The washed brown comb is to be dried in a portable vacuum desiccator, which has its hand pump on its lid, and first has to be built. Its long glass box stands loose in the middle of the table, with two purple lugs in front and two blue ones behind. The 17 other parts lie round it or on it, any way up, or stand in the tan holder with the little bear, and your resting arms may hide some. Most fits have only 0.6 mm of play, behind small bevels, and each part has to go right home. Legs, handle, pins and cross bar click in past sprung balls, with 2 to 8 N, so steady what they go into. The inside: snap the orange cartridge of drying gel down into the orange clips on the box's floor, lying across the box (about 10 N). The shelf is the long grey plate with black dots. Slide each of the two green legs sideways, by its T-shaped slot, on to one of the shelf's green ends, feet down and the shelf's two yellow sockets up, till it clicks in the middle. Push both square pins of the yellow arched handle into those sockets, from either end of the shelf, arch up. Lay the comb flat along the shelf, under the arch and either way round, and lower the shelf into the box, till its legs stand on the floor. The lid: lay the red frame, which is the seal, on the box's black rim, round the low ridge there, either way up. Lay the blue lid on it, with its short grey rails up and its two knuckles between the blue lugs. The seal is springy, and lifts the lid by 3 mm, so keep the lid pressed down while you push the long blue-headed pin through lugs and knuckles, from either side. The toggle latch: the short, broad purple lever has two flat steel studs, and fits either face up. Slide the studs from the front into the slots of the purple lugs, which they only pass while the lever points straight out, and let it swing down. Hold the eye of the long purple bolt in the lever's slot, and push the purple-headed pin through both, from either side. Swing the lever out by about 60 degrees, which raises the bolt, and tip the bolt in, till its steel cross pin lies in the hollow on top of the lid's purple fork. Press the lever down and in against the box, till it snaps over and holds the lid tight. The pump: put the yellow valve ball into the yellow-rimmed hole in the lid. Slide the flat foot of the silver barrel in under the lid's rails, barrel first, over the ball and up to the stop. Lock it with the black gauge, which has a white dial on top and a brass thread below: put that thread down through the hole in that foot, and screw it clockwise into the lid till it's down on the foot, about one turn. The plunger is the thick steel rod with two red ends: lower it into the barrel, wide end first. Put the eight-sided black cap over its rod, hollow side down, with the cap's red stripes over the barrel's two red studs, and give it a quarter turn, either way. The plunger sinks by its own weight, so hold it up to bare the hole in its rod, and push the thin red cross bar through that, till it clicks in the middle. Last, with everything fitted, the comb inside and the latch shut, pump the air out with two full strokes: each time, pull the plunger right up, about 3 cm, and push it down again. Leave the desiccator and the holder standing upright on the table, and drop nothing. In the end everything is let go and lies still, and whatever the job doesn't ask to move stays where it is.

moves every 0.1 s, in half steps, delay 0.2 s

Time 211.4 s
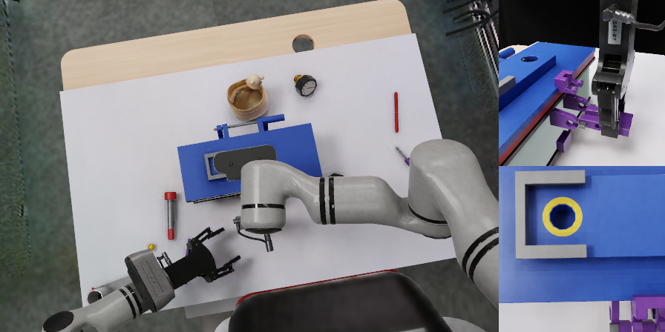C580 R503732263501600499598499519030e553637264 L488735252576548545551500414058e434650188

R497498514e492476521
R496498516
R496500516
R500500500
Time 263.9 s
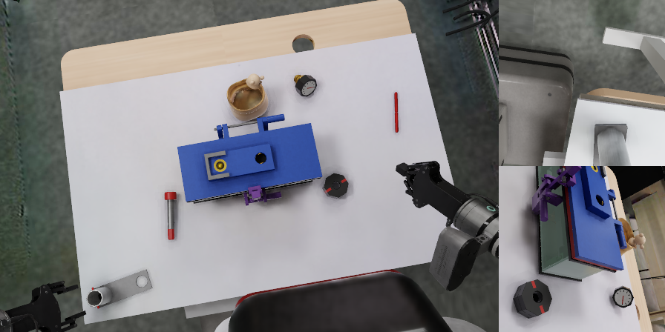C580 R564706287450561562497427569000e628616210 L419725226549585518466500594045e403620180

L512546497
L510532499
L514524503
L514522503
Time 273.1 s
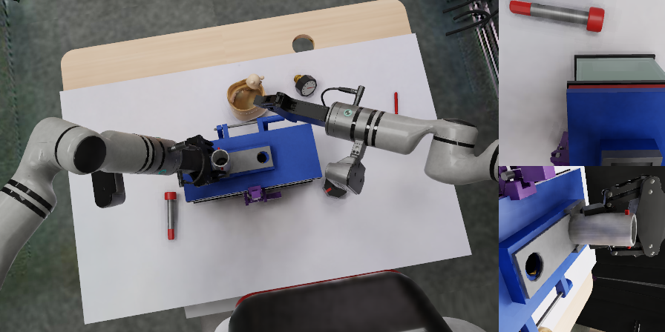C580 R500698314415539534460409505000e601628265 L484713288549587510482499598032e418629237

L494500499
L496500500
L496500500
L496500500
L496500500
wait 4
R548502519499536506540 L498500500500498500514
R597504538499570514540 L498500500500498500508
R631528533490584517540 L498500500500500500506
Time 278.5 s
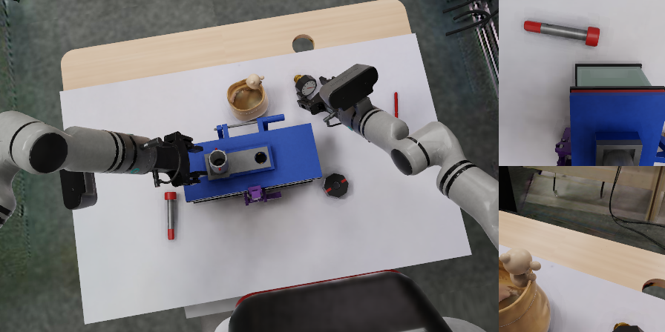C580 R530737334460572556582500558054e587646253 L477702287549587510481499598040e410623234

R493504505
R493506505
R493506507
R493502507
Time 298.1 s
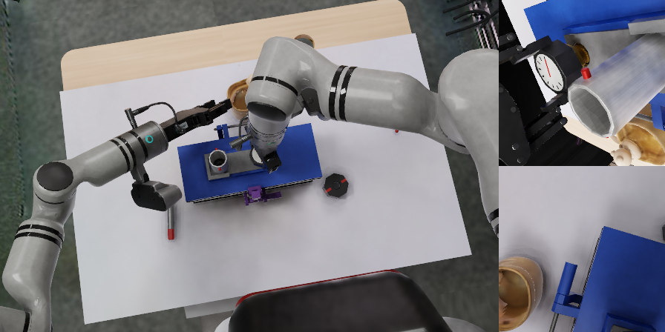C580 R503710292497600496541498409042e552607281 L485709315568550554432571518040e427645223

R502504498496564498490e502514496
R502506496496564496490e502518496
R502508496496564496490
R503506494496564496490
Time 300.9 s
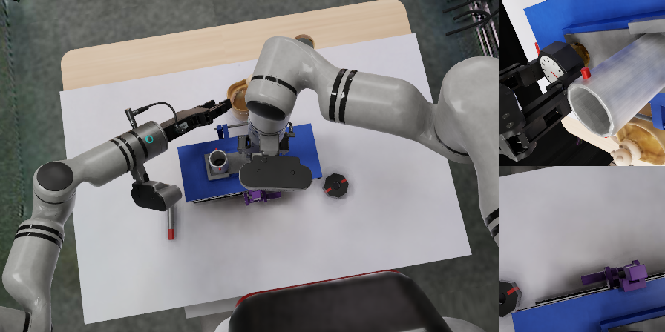C580 R503711293498600497400498507042e553612280 L485709315568550554432571518040e427645223

R498506498498564498490
R496508498498564498490
R500500500500500500490
R500500500500500500490
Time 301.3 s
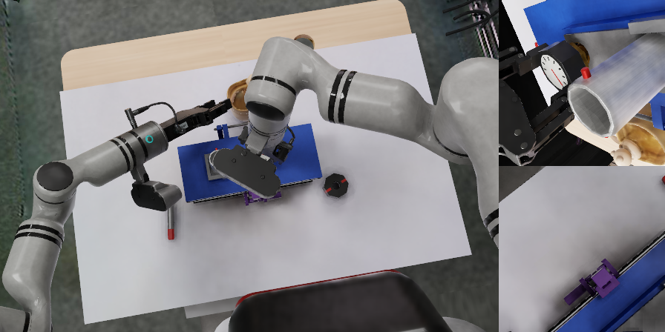C580 R504711293498600496415500553042e552612280 L485709315568550554432571518040e427645223

R500500500500522500490
R500500500500506500490
hold
hold
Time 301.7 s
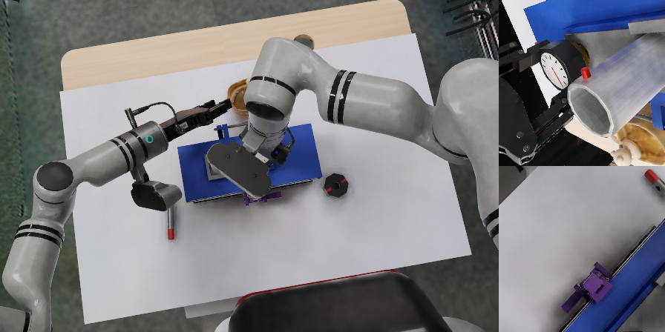C580 R504711293498600496419501558042e552612280 L485709315568550554432571518040e427645223

R500500500500532498490
R500504500498564498490
R500506500498568498490
R500500500500500500490
R500500500500500500490
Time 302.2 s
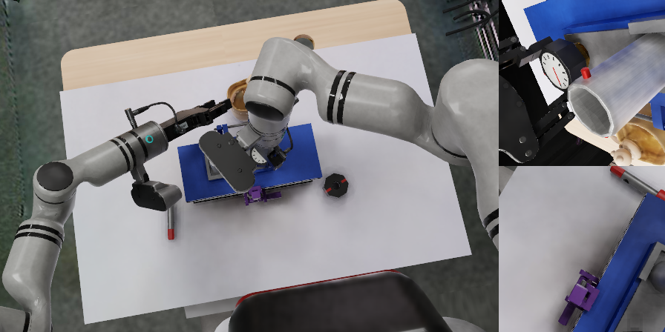C580 R504711293498600496440502580042e552613280 L485709315568550554432571518040e427645223

R500500500500522500490
R500500500500506500490
R500500500500502500504
hold
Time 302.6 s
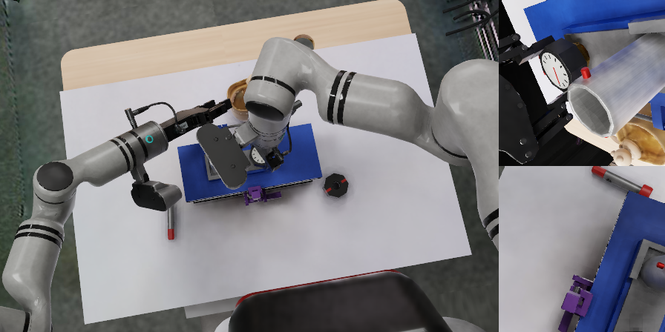C580 R504711293498600496445502584042e552613280 L485709315568550554432571518040e427645223

hold
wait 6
R500500500500516500500
R500500500500532498500
R500500500498534498500
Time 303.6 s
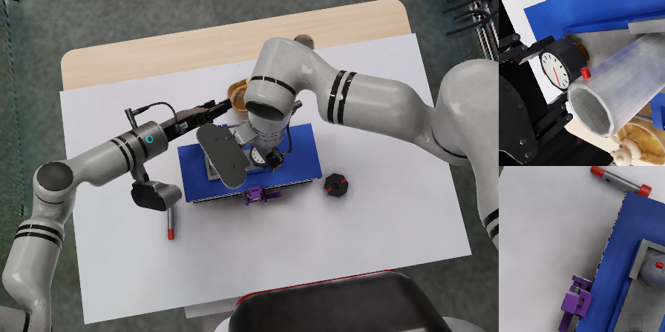C580 R504712293498600496448502586042e552613280 L485709315568550554432571518040e427645223

R500500500498534498500
R500500500500500500500
R500500500500500500500
R500500500500512500500
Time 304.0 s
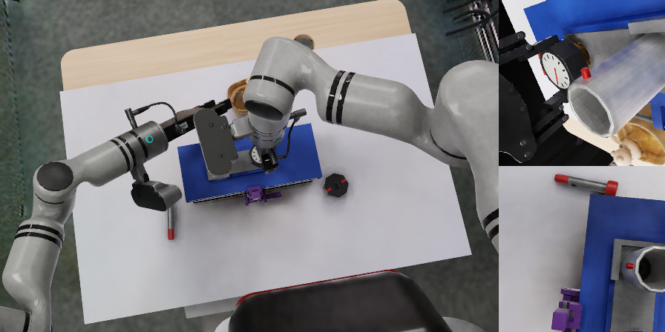C580 R504712293499600496467503594042e552613279 L485709315568550554432571518040e427645223

hold
R500500500500500500490
hold
hold
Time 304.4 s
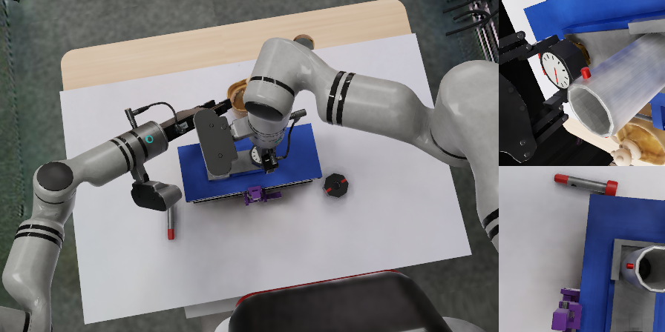C580 R504712292499600496469503595042e552613280 L485709315568550554432571518040e427645223

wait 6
R500500500500516500490
R500500500500532498490
R500500500498536498490
R500500500498534498490
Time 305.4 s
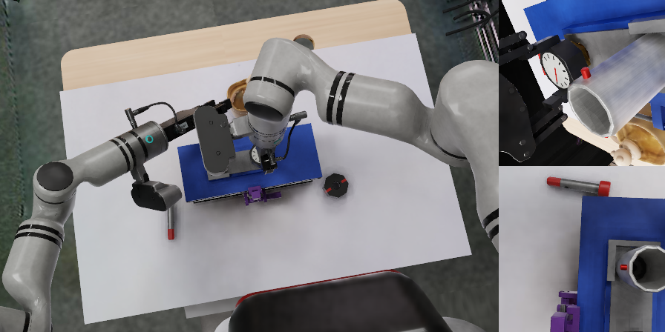C580 R504712292499600496478503598042e552613279 L485709315568550554432571518040e427645223

R500500500500500500490
R500500500500500500490
R500500500500510500490
hold
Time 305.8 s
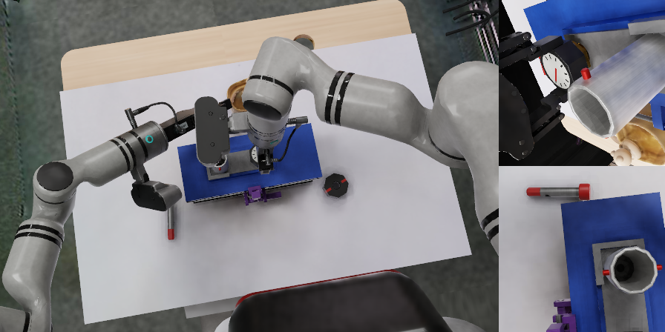C580 R504712292499600496491504600042e552613279 L485709315568550554432571518040e427645223

R500500500500502500514
R500500500500502500514
R500500500500500500511
hold
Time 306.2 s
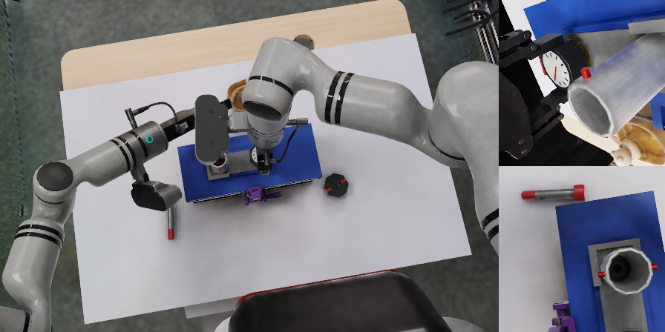C580 R504712292499600496494504600048e552613279 L485709315568550554432571518040e427645223

hold
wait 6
R500500502500500500508
R500500500500500500508
R500500500500500500505
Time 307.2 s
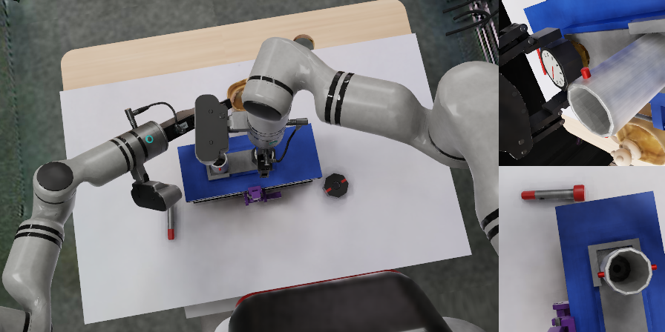C580 R504712293499600496494504600057e552613279 L485709315568550554432571518040e427645223

hold
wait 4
R500480500
R500460500
R499450506
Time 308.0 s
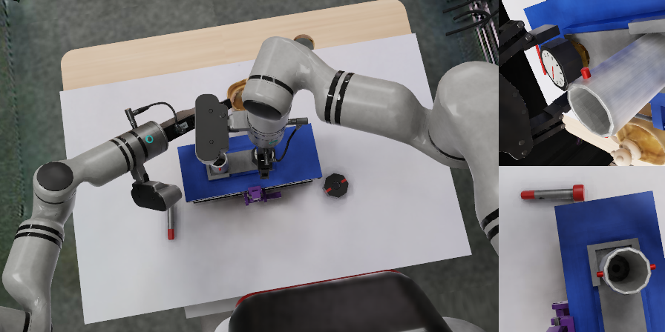C580 R504711292499600496494504600063e552613280 L485709315568550554432571518040e427645223

R501450506
R499470506
R500490504
hold
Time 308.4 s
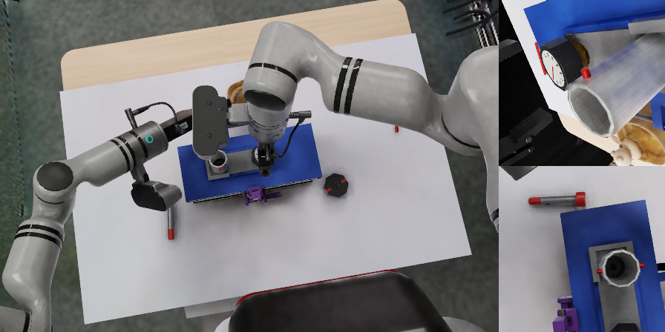C580 R504702293499600496494504600063e553608281 L485709315568550554432571518040e427645223

hold
R500502500500462500500
R500504500502422502500
R500506496502414502500
R498506498502412502500
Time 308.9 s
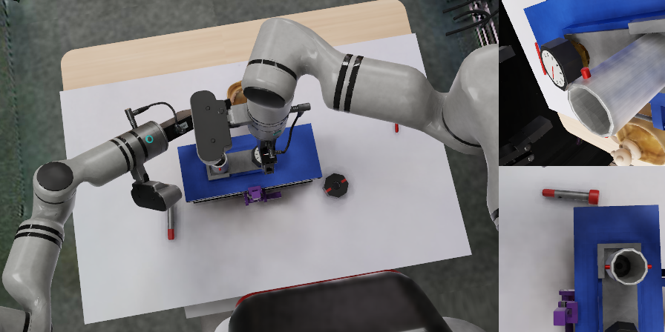C580 R504702293500600496473504596063e553608281 L485709315568550554432571518040e427645223

R498508498504412500500
R498508498504414502500
R498508498502412502500
R500508500504414500500
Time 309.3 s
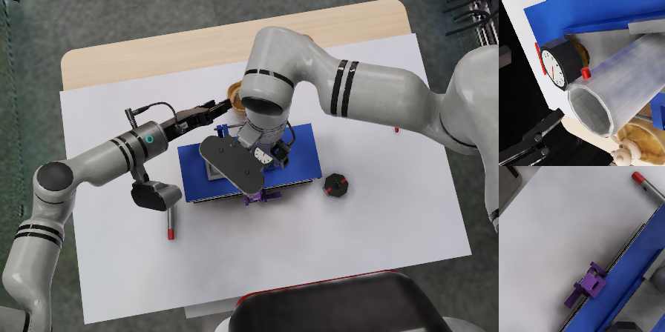C580 R504703293500600498418502557063e553608281 L485709315568550554432571518040e427645223

R500518500504432500500
R498528498502448502500e503526492
R500534498500474500500e501532490
R502538496
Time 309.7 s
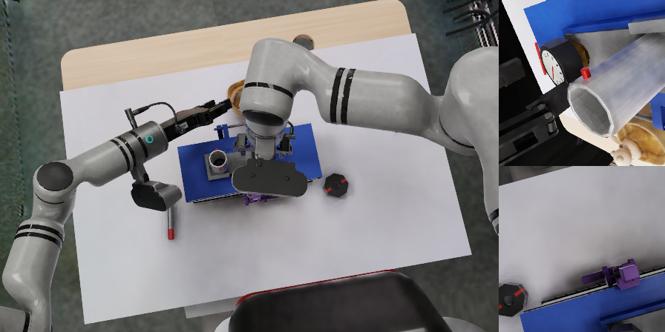C580 R503706293500600500400500503063e552609281 L485709315568550554432571518040e427645223

R498530496
R500524496
R498514498500500500460
R496506498500500500460
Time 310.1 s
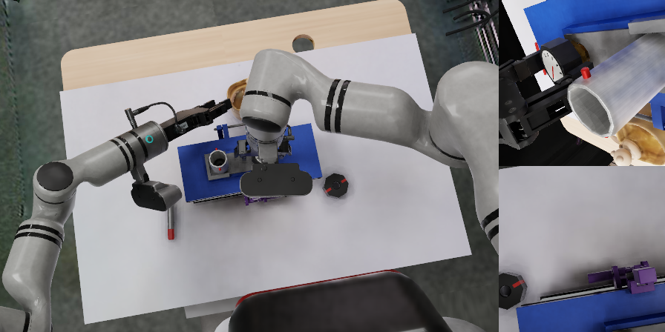C580 R504712292500600500400500496063e552613279 L485709315568550554432571518040e427645223

R496502500500500502460
R498502500500500502460
R498502500500500500460
R498502500500500500460
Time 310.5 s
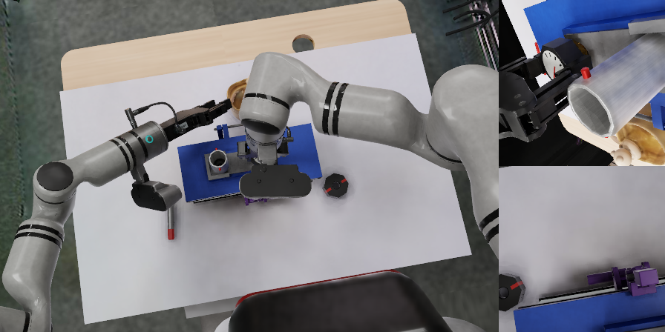C580 R504713292500600500400500496043e551614279 L485709315568550554432571518040e427645223

hold
hold
hold
R494500499
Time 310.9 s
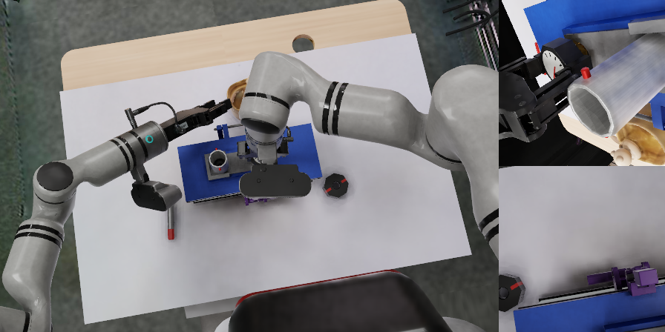C580 R504713292500600500400500496043e551614279 L485709315568550554432571518040e427645223

R492498499
R492498499
R494498499
R494498499
R494498499
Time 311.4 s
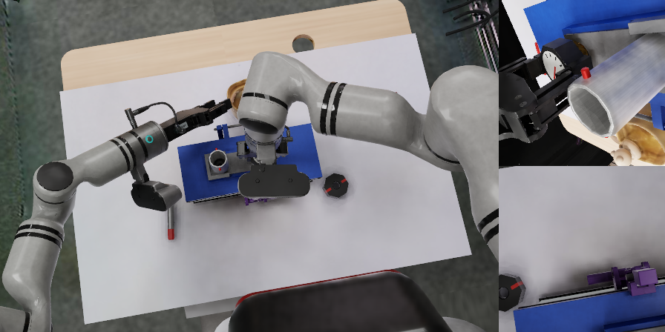C580 R503713292501600500400501496043e551614279 L485709315568550554432571518040e427645223

R494498499
R494498499
R494498499
R494498499
R494500499
R496500500
R496500500500532502490
R496502500500562502490
R496506500500566500490
R498510500500566500490
R500510500500566500490
R500508500500566500490
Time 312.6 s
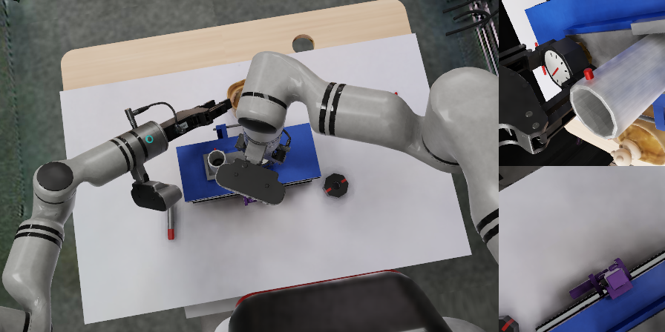C580 R503714292501600500408501539043e550615278 L485709315568550554432571518040e427645223

R500506500500568500490
R500502500500568500490
R500502500500566500490
R502502500500566500490
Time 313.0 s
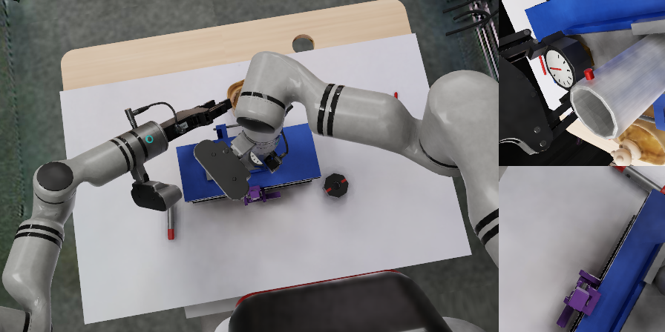C580 R503714292501600500440501580042e550616278 L485709315568550554432571518040e427645223

R502506500500566500490
R502508500500566500490
R502508500500568500490
R502506500502568498490
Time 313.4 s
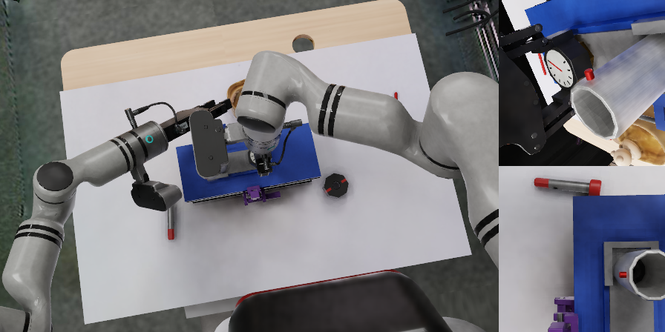C580 R503714292500600499487501599042e550617277 L485709315568550554432571518040e427645223

R500500500500500500490
R500500500500500500490
R502500500500522500490
R502502500500508498490
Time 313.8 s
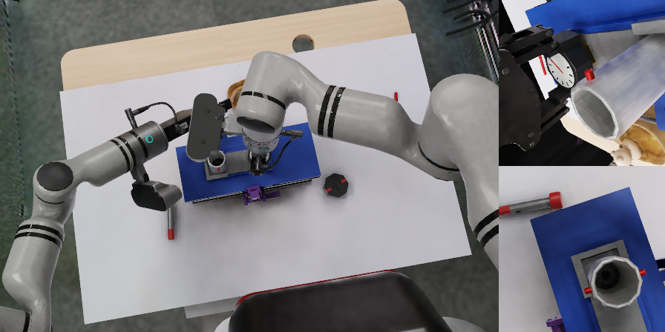C580 R502714292500600500513500599042e550618277 L485709315568550554432571518040e427645223

R504502500
R504502500
R504502500
R504502500
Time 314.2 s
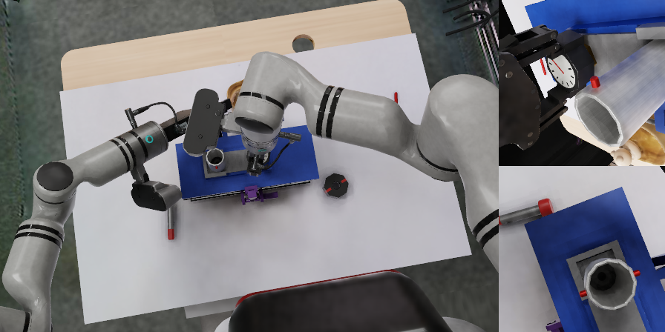C580 R502714292500600500520500598042e550617277 L485709315568550554432571518040e427645223

R504502500500500500514
R504500500500500500509
R504500500500500500507
R506502501
R506502501
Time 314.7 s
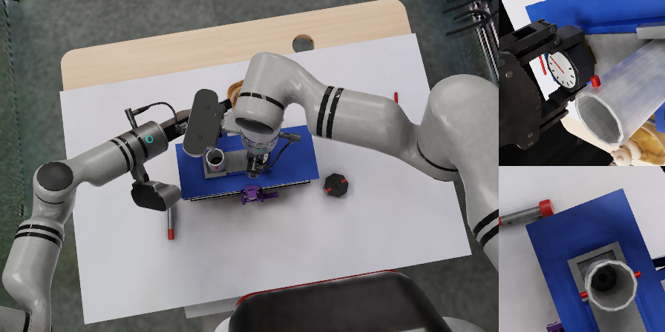C580 R501714292500600500519500598050e550617277 L485709315568550554432571518040e427645223

R506502501
R506502501
R506502501
R506480501
R504460500
R500450504
R500450504
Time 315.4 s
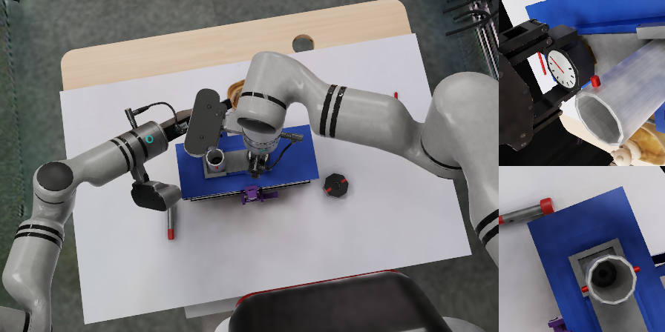C580 R502712292500600500520500598050e551617278 L485709315568550554432571518040e427645223

R500470502
R500490502
hold
hold
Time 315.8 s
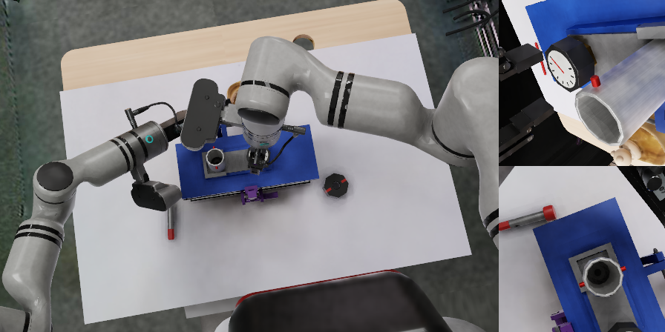C580 R502704292500600500520500598050e552613280 L485709315568550554432571518040e426644223

L497448494503506506500
L495396487507512511500
L473414465527534537486
L458454440538552560486
L457482429540558566491
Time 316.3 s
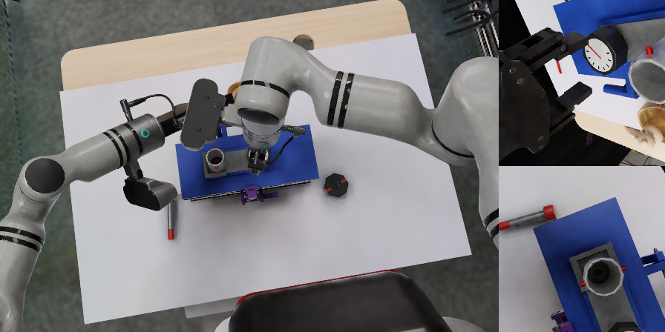C580 R502704292500600500520500598050e552613280 L486695313569552551430566528037e418639221

L456496433542560564500
L459506430538562560500
L459506430537566558500
L460506432535570556500
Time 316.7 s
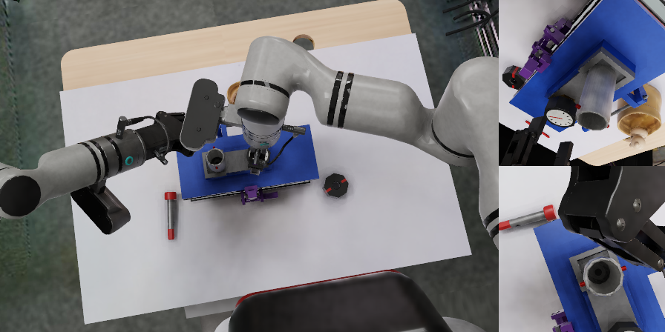C580 R502704292500600500519500598050e552612280 L479690299561568540433517573026e406627218

L460504432531570553500e476460494
L462502432527574549500e480460498
L462502434525576549500
L462502434524578545500
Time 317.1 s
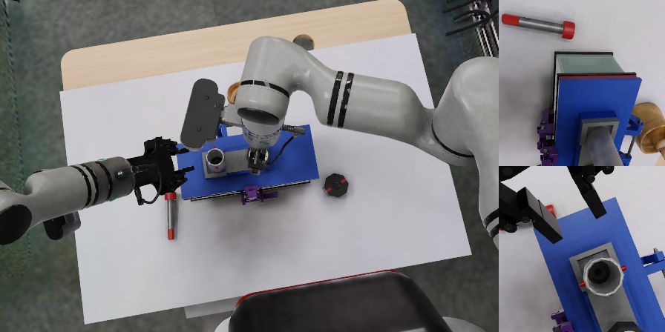C580 R502704292500600500519500598050e552612280 L472691284550581530482476595026e400618217

L464500432522582542500
L462502432516582540500
L462500434512586537500
L464502434511586533500
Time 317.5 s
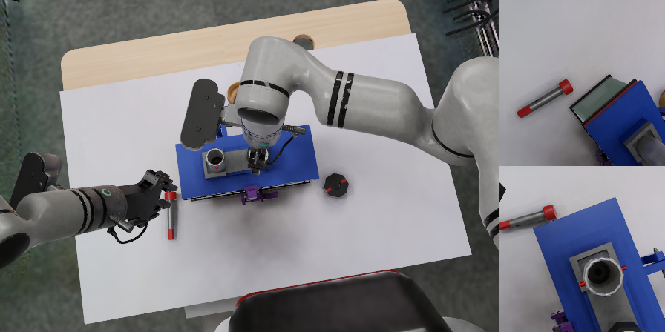C580 R502704292500600500519500598050e552612280 L465692269537591518548465580026e397609218

L466506432509586533500
L478504462504548520500
L493500493502512504500
hold
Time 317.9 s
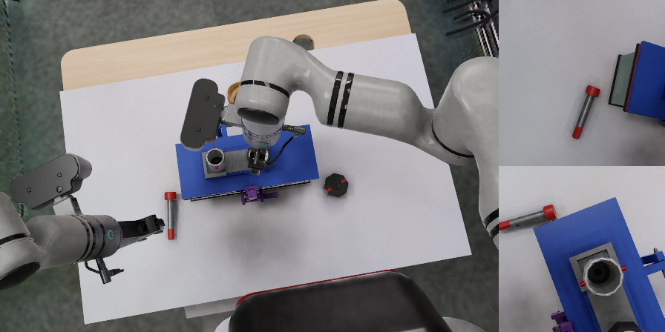C580 R502704292500600500519500598050e552612280 L458692256522597507591477535026e397601222

hold
hold
L488532477501532512500
L478564454504562522500
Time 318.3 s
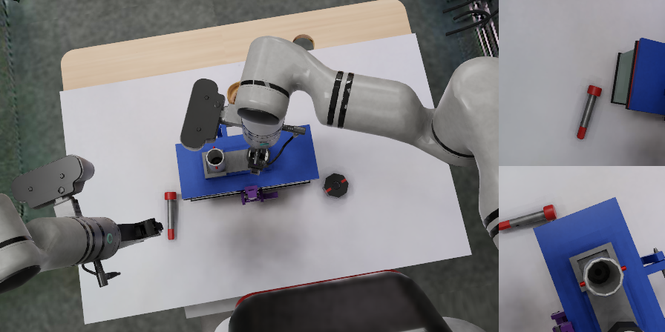C580 R502704292500600500519500598050e552612280 L457693255521597507592477531026e397602222

L491596465503542514500
L503616490502512504500
L506572497
L511518495
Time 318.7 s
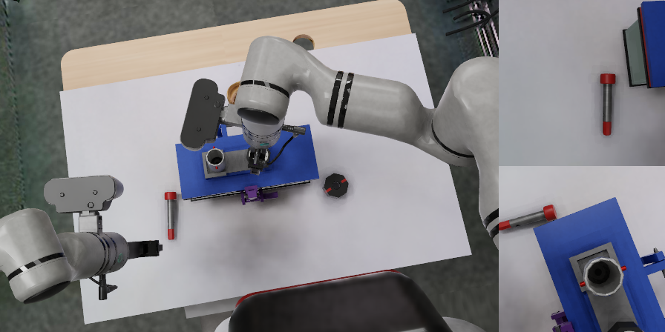C580 R502704292500600500519500598050e552612280 L454708250512599505599488504026e399609224

L504500502
hold
hold
L505528511
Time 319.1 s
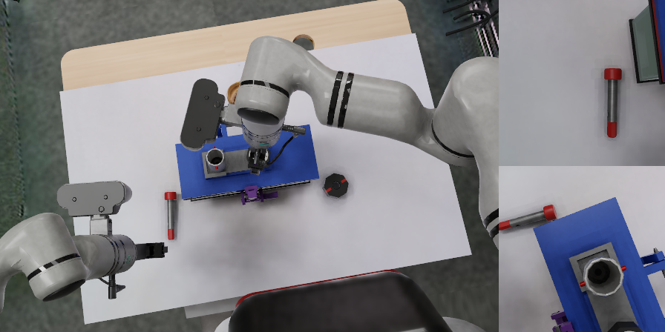C580 R502704292500600500519500598050e552612280 L454714249512599504599488504026e401615223

L508558519502500498500
L513558513
L515558511502500498500
L514564517
L513558513502502500500
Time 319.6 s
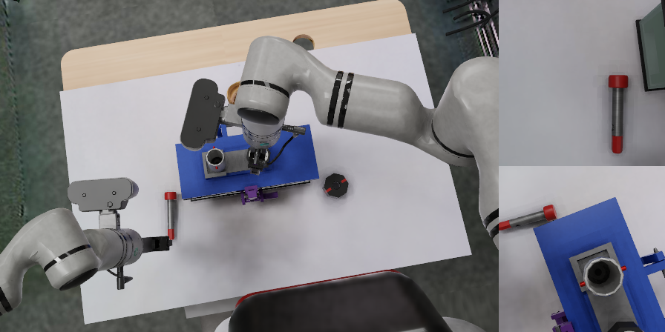C580 R502704292500600500519500598050e552612280 L455724253513599506599487504026e404621223

L513550511
L511544507
L510536505
L510530505e517524494
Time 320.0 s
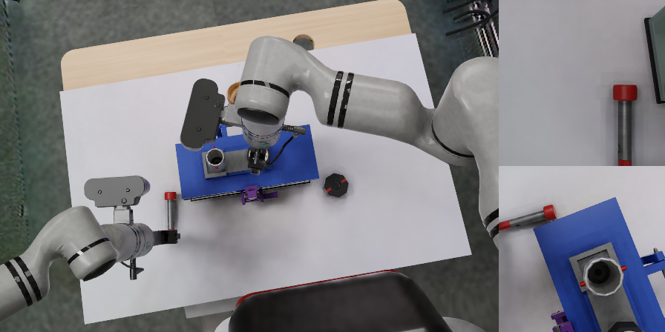C580 R502704292500600500519500598050e552612280 L457735256512599507599487504026e408628224

L506516501e509516491
L506512499
L504516502
L504516502
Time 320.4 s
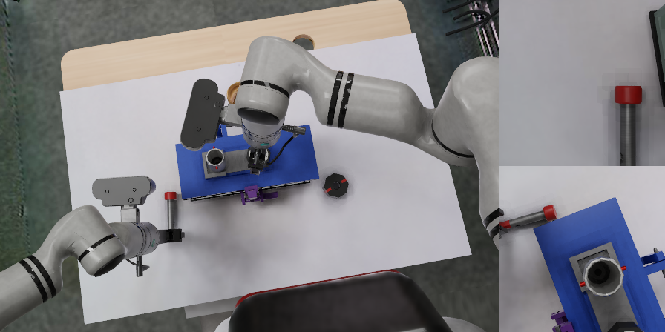C580 R502704292500600500519500598050e552612280 L458740257513599507599487503026e411632224

L504512498
L504510498
L504512498
L502512498
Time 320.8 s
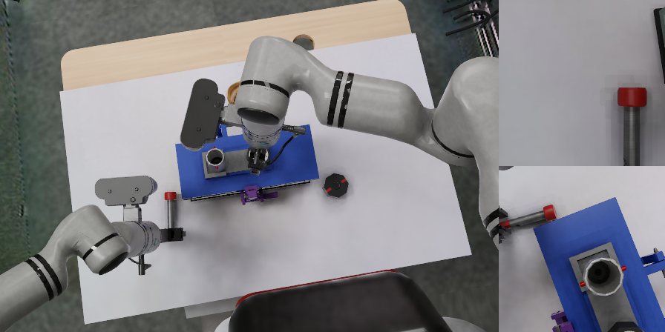C580 R502704292500600500519500598050e552612280 L458743257513599507599487504026e413633224

L502508498502500500493
L502504498502500500493
L504504498500500500477
L504504498500500498480
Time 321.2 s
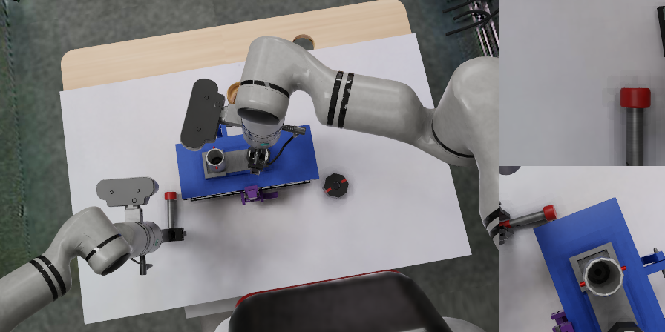C580 R502704292500600500519500598050e552612280 L458745257512599508599487504022e414634223

L502502498500500500488
L502502498500500500488
L502502498500500500488
hold
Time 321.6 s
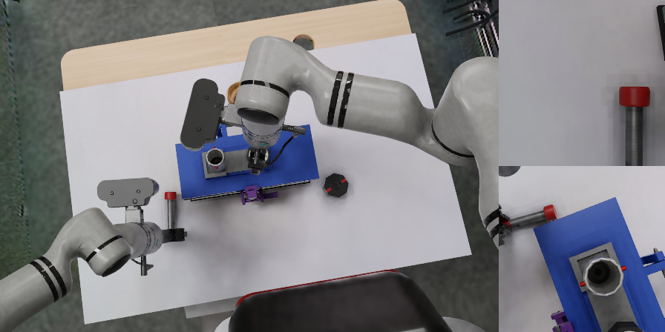C580 R502704292500600500519500598050e552612280 L458745257513599508599487504013e413634223

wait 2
L502470502500492496490
L501438506501484492490
L494420520506458480490
L490418525509434471490
L486422525509428467490
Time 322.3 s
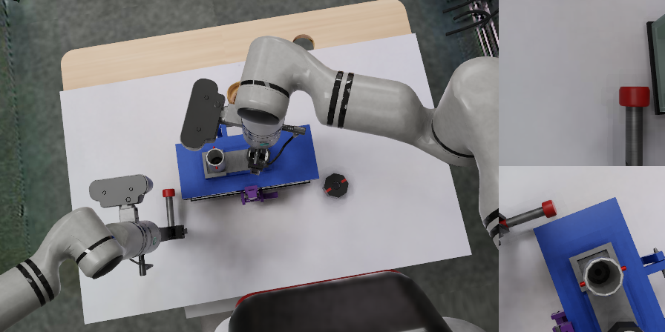C580 R502704292500600500519500598050e552612280 L460736259518598511597481514013e410631220

L490424523507428467490
L492424523503428464490
L494424524502430462490
L494424525500432460490
